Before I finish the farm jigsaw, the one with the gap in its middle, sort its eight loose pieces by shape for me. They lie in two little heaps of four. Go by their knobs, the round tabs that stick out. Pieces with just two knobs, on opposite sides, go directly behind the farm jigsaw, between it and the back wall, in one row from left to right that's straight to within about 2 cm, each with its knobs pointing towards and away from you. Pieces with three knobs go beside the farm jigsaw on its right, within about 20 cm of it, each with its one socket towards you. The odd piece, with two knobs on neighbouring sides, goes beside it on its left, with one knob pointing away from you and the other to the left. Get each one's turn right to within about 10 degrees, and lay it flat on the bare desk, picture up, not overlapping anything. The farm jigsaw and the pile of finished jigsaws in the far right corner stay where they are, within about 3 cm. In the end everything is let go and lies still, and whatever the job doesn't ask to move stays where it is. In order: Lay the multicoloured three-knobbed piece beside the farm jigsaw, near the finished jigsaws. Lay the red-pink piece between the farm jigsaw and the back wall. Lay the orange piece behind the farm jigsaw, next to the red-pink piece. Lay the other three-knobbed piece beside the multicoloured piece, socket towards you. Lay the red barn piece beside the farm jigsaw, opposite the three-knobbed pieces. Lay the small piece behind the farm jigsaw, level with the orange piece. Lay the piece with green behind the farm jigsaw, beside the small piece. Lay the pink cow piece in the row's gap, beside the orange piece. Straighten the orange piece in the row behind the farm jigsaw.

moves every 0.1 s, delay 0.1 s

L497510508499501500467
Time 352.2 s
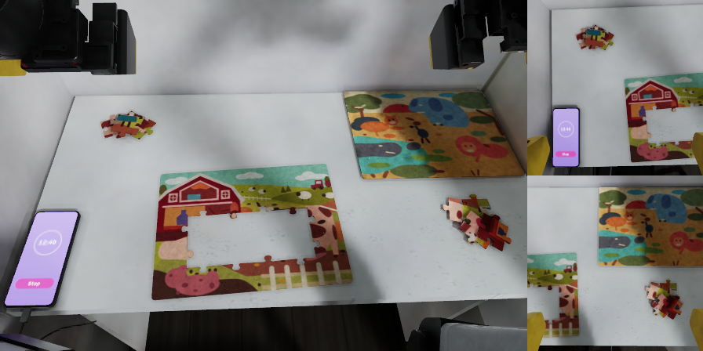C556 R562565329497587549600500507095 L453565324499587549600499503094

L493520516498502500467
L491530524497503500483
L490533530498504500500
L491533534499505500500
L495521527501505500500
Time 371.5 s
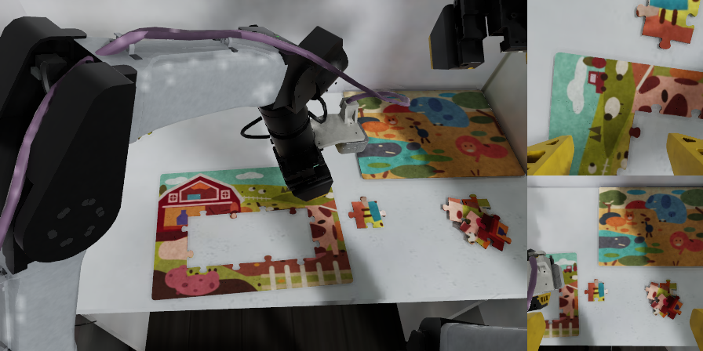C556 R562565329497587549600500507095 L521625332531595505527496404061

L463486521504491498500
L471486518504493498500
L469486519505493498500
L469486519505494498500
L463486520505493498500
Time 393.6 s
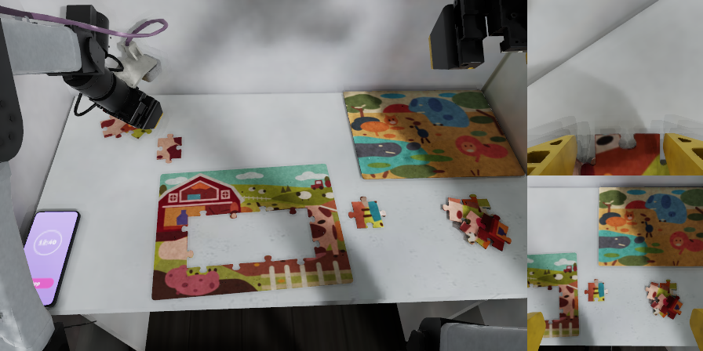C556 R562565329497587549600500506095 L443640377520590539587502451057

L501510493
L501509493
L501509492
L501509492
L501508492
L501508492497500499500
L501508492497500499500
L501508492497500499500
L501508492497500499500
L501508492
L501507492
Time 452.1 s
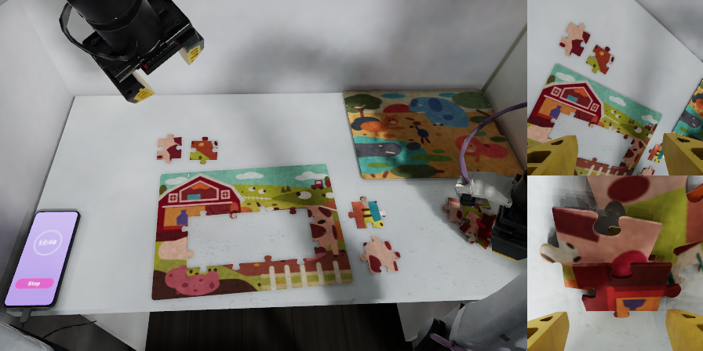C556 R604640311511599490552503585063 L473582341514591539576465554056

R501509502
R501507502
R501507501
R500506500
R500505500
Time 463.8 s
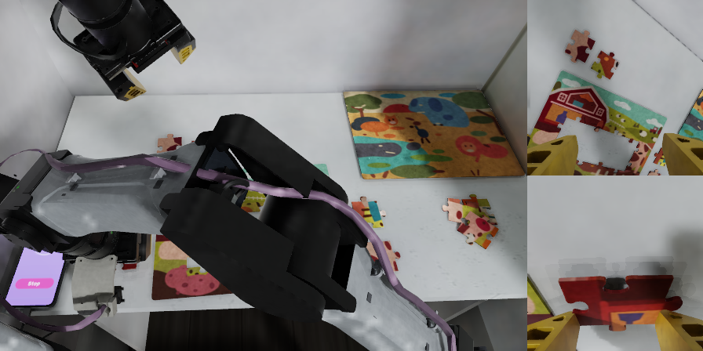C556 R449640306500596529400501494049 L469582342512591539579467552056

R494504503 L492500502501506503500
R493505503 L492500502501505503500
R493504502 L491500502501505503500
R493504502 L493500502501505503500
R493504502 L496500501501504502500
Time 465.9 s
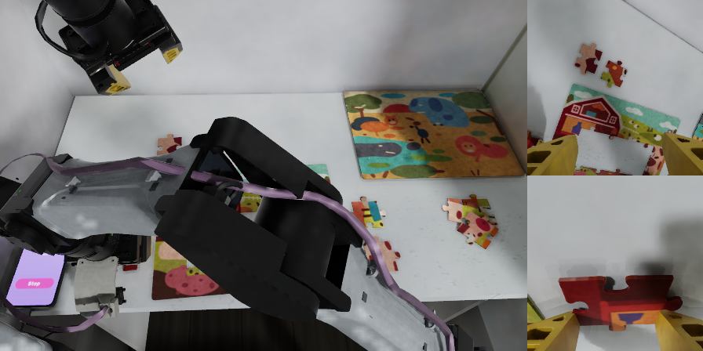C556 R448642306500596529400502493049 L465582343511591540584470545056

R496497502
R496497502
R496497502501500501514
R496497502501500501513
R496497502501500501509
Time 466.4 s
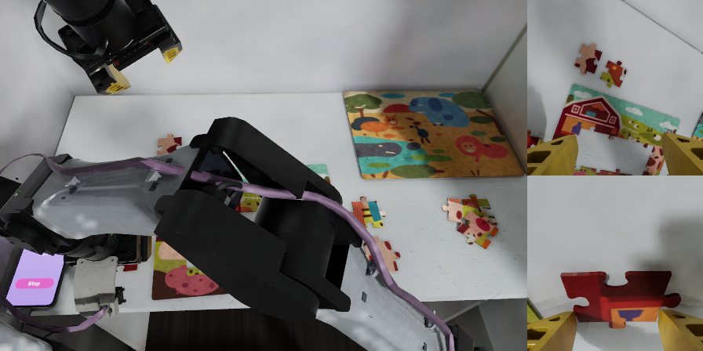C556 R448642306499596529400502492057 L465582343511591540584470545056

R497497501
R497497501
R498497501
R498485501
R498472501
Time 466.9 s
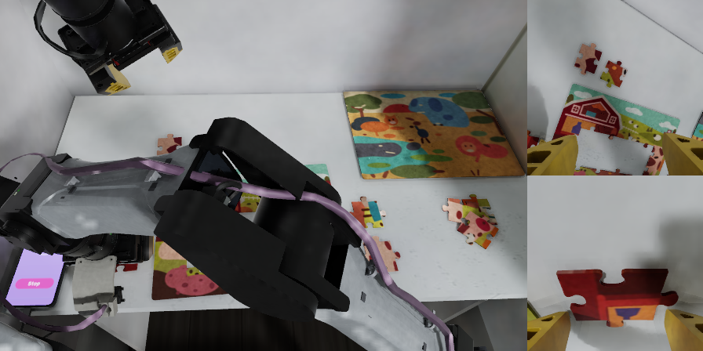C556 R447641306499596529400502492062 L465582343511591540584470545056

R504455501500505500500
R513444501499509500500
R530450501498516499500
R544456501498521499500
R541465501498519500500
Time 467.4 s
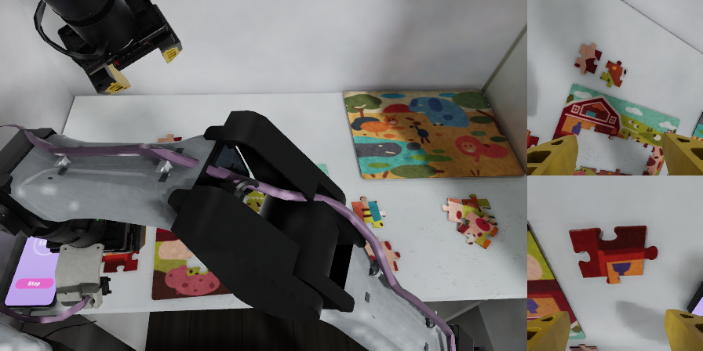C556 R449629306501596528400501501062 L465582343511591540584470545056

R546476503498521500500
R548484504497523501500
R542489502497520501500
R541487503498521503500
R540485502498523504500
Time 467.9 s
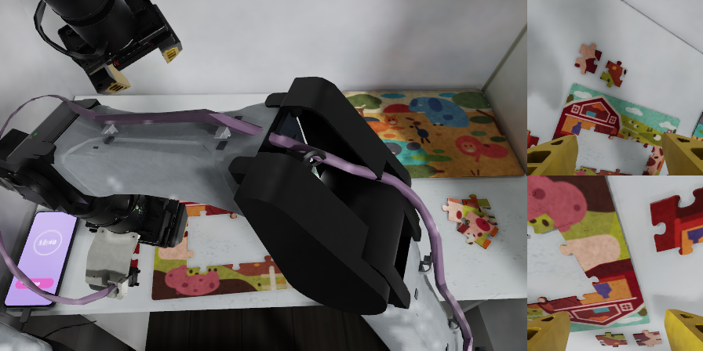C556 R466626308510596525403504523062 L465582343511591540584470545056

R535486500498520504500
R536486502498521505500
R539488501498522505500
R535490499498520505500
R535489500498521506500
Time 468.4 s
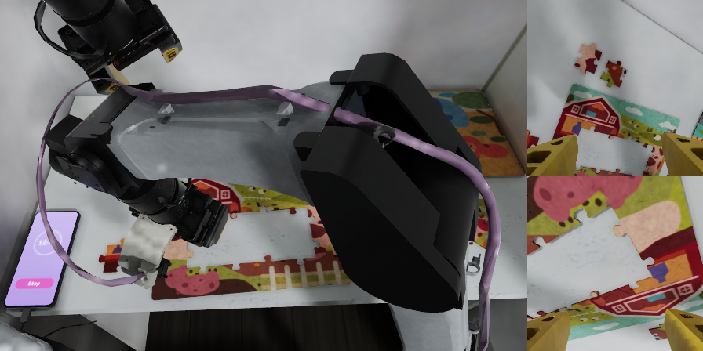C556 R480625309516596521410505543062 L465582343511591540584470545056

R536489500498522507500
R532491499498519506500
R535490500498521506500
R536491500498522506500
R533493498498519506500
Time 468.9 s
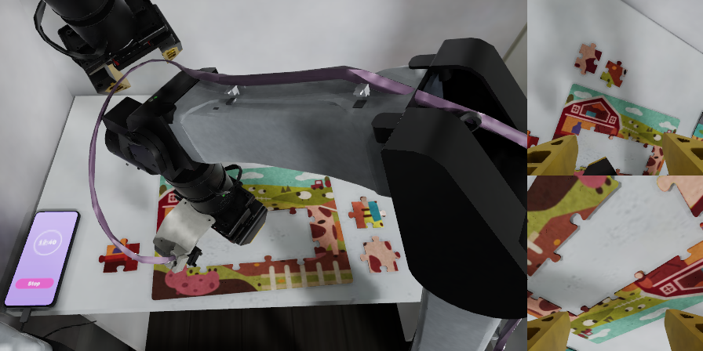C556 R493624311518597516422504562062 L465582343511591540584470545056

R535492499499520506500
R536492499499521506500
R531493498499519506500
R534493499499520506500
R535494498498521506500
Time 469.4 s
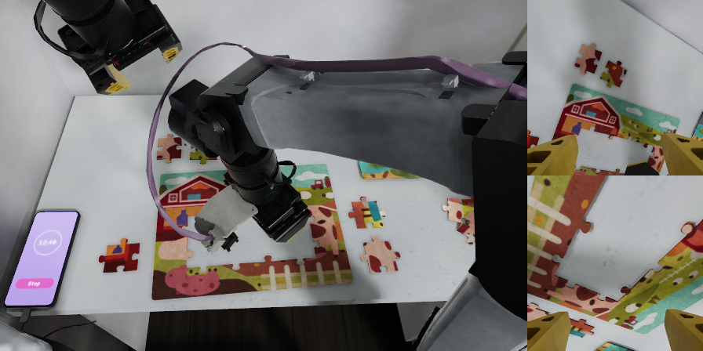C556 R509623312518598511440502580062 L465582343511591540584470545056

R531495497498519506500
R534495498499520506500
R536495497499520506500
R531496496499518505500
R532495498499519505500
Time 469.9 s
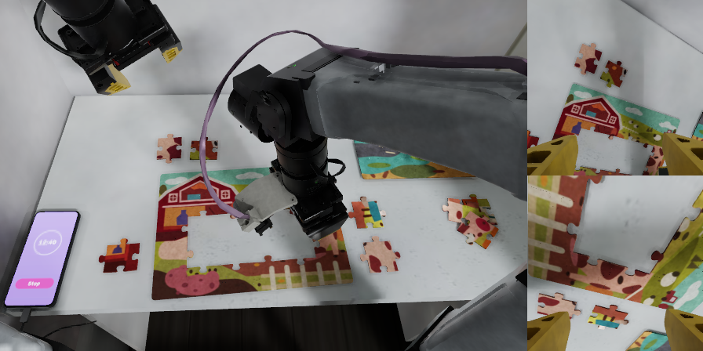C556 R523622313517598506459502591062 L465582343511591540584470545056

R534496497499520506500
R530497495499518506500
R533496495500519505500
R533496496500519506500
R528497495499517506500
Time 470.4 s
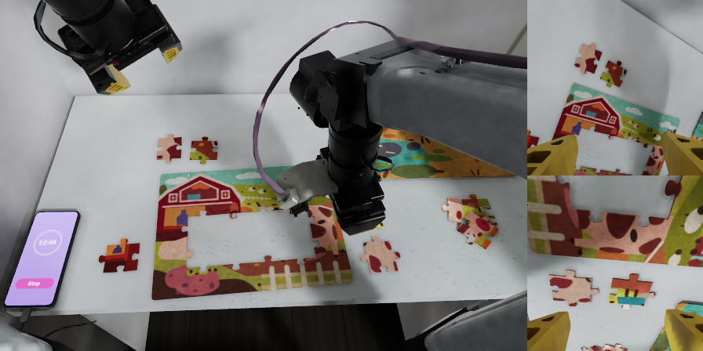C556 R537622315515599502481501598062 L465582343511591540584470545056

R532497496500518505500
R533497496500518506500
R527497495500515505500
R530497496501516505500
R531497497501516506500
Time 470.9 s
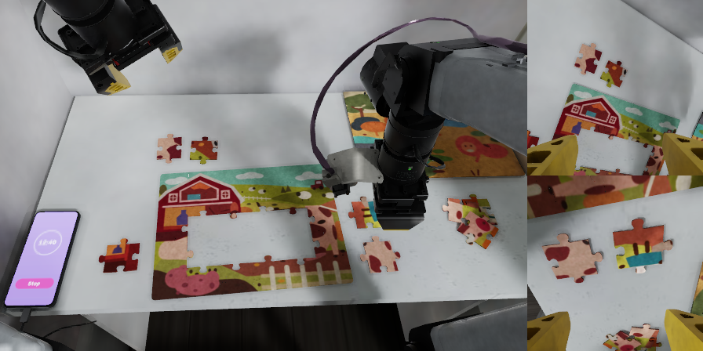C556 R552621316513599498509501600062 L465582343511591540584470545056

R527497496501514506500
R530497498501515505500
R530496499502515506500
R524496500502513505500
R528496503503515505500
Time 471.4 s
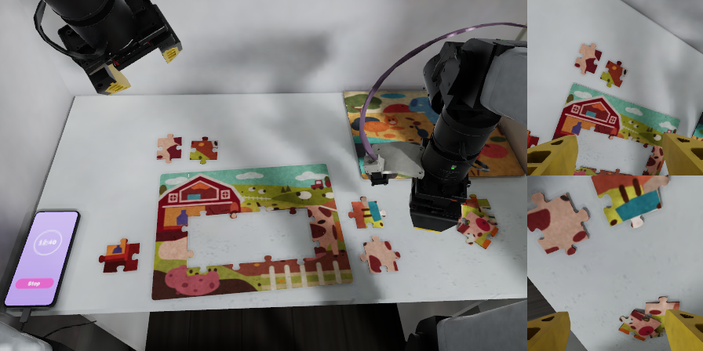C556 R566622315509599495530502595062 L465582343511591540584470545056

R530496506503516505500
R526496507504514505500
R529496507504516504500
R530496508505516505500
R525496508505514505500
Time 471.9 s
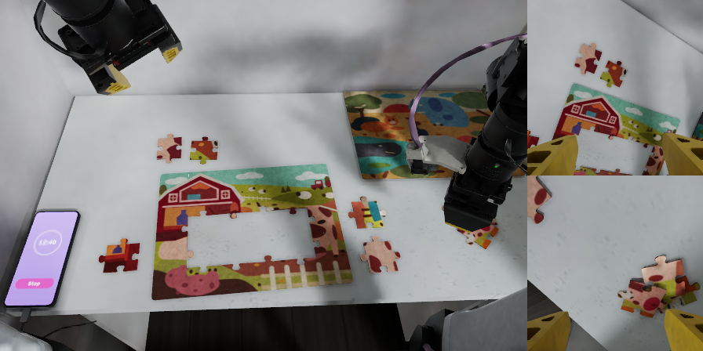C556 R579622315505600494550502587062 L465582343511591540584470545056

R525501507505513504500
R519505507504510503500
R518507507504510503500
R516505507505509503500
R510505508505506502500
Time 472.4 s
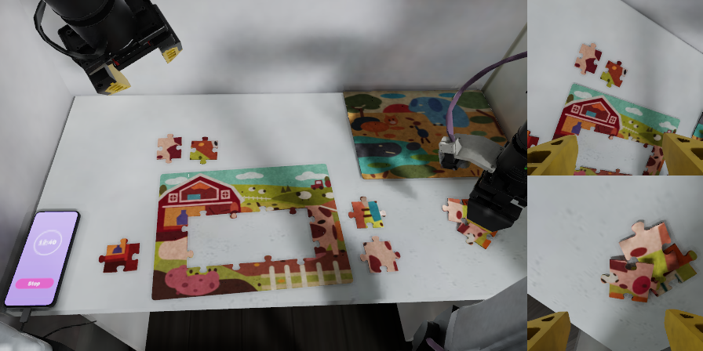C556 R590625316502600494563503578062 L465582343511591540584470545056

R504505508505503502500
R501506507505502502500
R500507505504502502500
R499507502503502502500
R497510500502501503500
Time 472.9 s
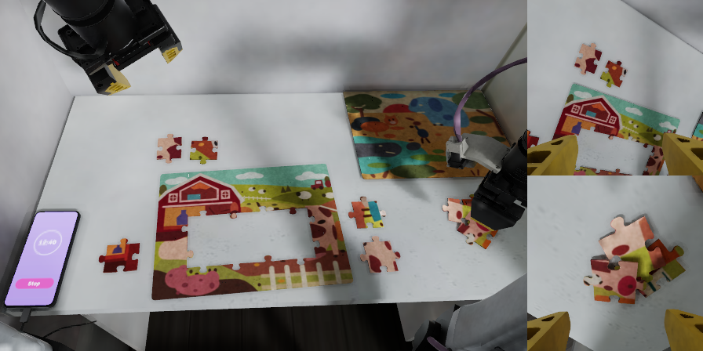C556 R593627318503600497565500576062 L465582343511591540584470545056

R496510499502501503500
R496509499502501503500
R496506499502501503500
R496503499502501503500
R496502499501501503500
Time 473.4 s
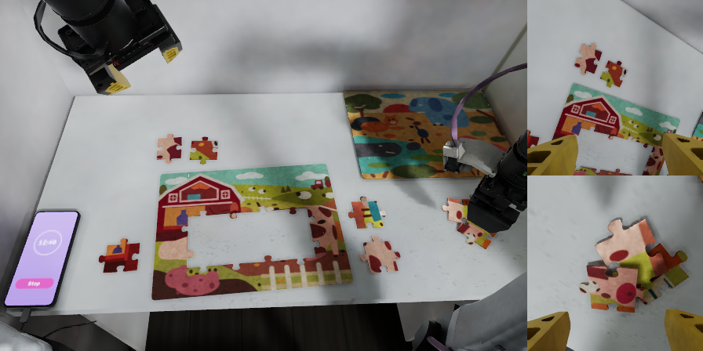C556 R593630318503600498565500576062 L465582343511591540584470545056

R495502498501501503500
R495502498501501503500
R495501498501501503500
R495501498501501503500
R495501498501501503500
R495501498501501503500
R495501498501501503500
R496501498501501503500
